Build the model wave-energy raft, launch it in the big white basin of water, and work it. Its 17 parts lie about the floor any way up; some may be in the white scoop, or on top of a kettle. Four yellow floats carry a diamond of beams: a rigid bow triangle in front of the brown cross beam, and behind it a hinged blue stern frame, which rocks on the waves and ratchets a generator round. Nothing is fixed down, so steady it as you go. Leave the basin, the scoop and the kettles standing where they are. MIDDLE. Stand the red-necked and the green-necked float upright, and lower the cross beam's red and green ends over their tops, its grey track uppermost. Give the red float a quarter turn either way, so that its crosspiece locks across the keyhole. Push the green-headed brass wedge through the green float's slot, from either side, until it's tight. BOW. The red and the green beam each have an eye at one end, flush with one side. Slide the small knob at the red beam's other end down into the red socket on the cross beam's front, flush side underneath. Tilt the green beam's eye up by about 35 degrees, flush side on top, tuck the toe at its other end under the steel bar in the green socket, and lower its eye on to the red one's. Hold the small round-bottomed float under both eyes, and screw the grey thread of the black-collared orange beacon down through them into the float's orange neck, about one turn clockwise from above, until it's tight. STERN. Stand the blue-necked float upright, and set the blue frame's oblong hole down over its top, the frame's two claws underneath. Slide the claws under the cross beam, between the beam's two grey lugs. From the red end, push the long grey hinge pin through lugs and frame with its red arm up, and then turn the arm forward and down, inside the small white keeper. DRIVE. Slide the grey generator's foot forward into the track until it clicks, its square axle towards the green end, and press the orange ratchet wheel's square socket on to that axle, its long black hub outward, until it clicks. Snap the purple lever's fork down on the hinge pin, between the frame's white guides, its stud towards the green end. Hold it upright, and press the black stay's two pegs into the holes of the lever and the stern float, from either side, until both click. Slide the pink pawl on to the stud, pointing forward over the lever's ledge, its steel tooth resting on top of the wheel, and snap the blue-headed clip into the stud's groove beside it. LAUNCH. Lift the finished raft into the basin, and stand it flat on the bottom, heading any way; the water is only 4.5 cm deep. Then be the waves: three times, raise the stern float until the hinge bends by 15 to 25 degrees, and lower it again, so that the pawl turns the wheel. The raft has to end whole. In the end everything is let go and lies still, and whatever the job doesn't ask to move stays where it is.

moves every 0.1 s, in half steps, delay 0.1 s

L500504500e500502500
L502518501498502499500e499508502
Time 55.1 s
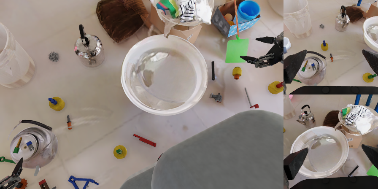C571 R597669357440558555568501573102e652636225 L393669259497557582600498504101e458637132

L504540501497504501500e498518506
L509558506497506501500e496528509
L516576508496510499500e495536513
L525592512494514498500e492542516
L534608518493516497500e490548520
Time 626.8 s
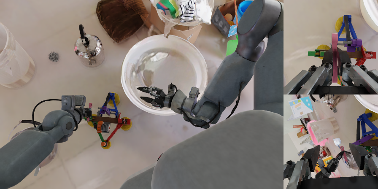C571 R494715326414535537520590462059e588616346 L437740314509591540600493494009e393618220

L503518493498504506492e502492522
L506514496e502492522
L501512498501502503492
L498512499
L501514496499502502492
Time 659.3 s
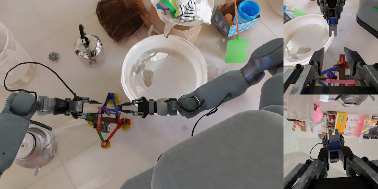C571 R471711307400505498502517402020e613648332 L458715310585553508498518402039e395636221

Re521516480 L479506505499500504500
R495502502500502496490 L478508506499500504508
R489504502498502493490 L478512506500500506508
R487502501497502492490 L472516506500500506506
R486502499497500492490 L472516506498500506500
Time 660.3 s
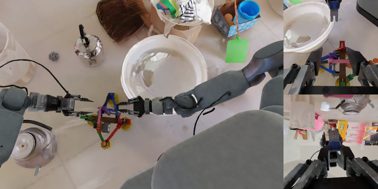C571 R467714309401516501502514401020e614649331 L446721312580559507496516401046e396636226

R487504501497502492490 L476518506497500507505
R482498502497502492490 L476520508497500507500
R482500502497502490490 L474520507498500506500
R480498501497500492490 L474520505500500506500
R482500502498500493490 L473520504500500506500e502492516
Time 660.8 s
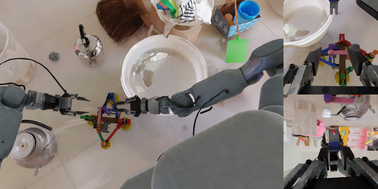C571 R464716310403525503500512401020e612649332 L441725314577564505495514401050e396637229

R485500500498500493490 L479516505498500506500e500490515
R485500500497502492490 L480518507498500506500
R482500502497502492490 L478522506498500506500
R482498502497502492490 L477524504498500506500
R481500503497502492490 L478526502497500507500
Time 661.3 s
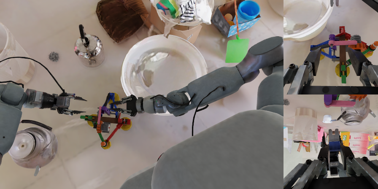C571 R461718311406533504499510400020e608648334 L436731315573568504494512401050e397637234

R481500503497502490490 L478526502499500508500
R481500503497502490490 L479524505500500506500
R485494500 L487516501
R485496500497500497490 L487518501499500504508
R484502502497502492490 L482524502498500506508
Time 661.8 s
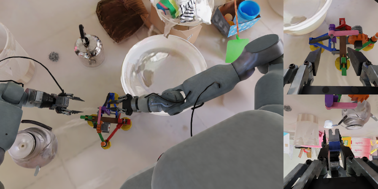C571 R457719312409540505498508400020e604648336 L432735316570571503493511401053e398638237

R481500503497502490490 L481526503498500506505
R481500503497502492490 L480526503498500506500
R480498503497502492490 L480526503497500507500e505498519
R481502505497502490490 L480526503497500507500e505498519
R485498505 L486516503
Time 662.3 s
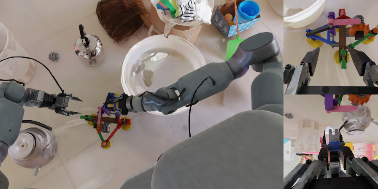C571 R454721312413548506496506400020e599648338 L428741317566575501492509401057e400639240

R483502506497504492490 L490506503
R478510506494504487490 L496502500
R468506505494504487490
R477502508497504490490
R481504505497502492490
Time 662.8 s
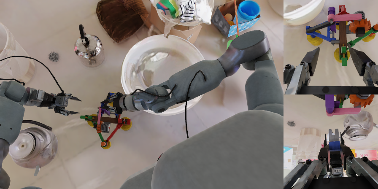C571 R450724314418557508494504400020e592648339 L426742318565576501492509401057e400639242

R481512505495502491490
R478512506495502491490
R481510505497502492490
R484508507498502495490
R488510504495502496490
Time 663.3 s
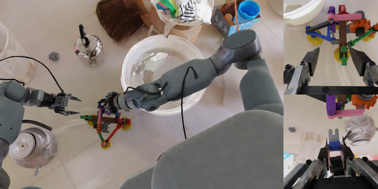C571 R446727315423564508492503400020e585649340 L426742318565576501492509401057e400639242

R490510503495502496490
R489510500497502497490
R490508498
R492508499496502499490
R494506500
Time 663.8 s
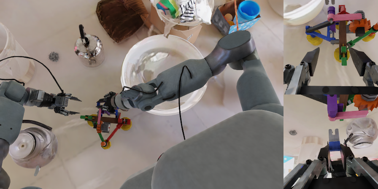C571 R444731316426567509491503400020e581650340 L426743317565576501492509401057e400639242

R493506497496500499490
R493508497497500497490
R493506497
R492504499496502499490
R494506500
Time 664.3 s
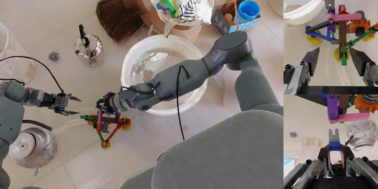C571 R443732317428568509491503400020e579650340 L426743317565576501492509401057e400639242

R493506497
R493508497496500499490
R493508495
R493508495494500498490
R495506496
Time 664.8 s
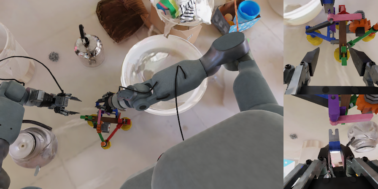C571 R442735317429570509490502401020e578651340 L426743317565576501492509401057e400639242

R495502496
R496500494
R496498494
R497498492
R496498494
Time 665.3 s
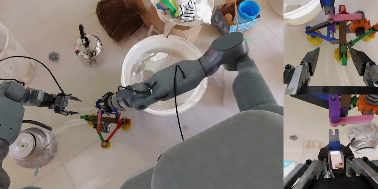C571 R442735317429570508490501401020e577651340 L426743317565576501492509401057e400639242

hold
hold
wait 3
R502504501
R499508502
R499510502501500498490
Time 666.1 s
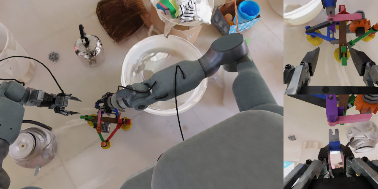C571 R442736317429570507490500401020e577652339 L426743317565576501492509401057e400639242

R497512501
R497510497
R499508497
R500502496
R500502496
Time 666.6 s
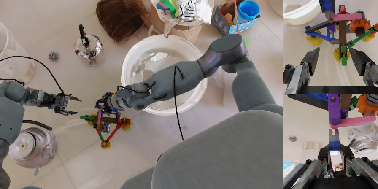C571 R441738317430571508490501401020e576653339 L426743317565576501492509401057e400639242

R500502496
R500500496
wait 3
R501504498
R501508498
R503510499
R502512501
R501508503
R501504503
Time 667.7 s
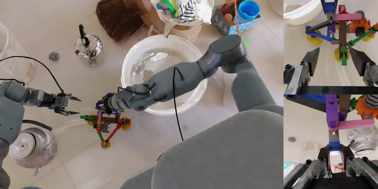C571 R442739316429570507490501400020e576653339 L426743317565576501492509401057e400639242

hold
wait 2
L497512497499500502500
L494522493500500506500
L494530489500500506500
L495528490498500506500
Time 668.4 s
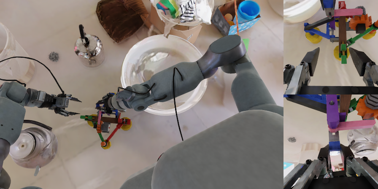C571 R442739317429571508490501400020e576653339 L426745317563577501492509401057e400640242

L494526489498500506500
L495526491498500506492
L495528490498500506492
L495530491497500507494
L493528491497500507500
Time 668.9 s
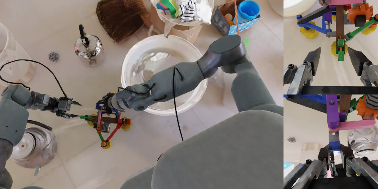C571 R442739317429571508490501400020e576653339 L424753315559581500491507401051e401641242

L495526491498502506500
L495528491498502506495
L495528491498500506495
L495528491498500506500
L493530491498500506500
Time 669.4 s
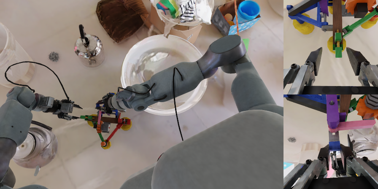C571 R442739317429571508490501400020e576653339 L423759313555583498489505401047e402643243

L495526491498500506500
L498526493
L502528494499500504500
L505530493499500504500e506520496
L503526493499500504500e505520493
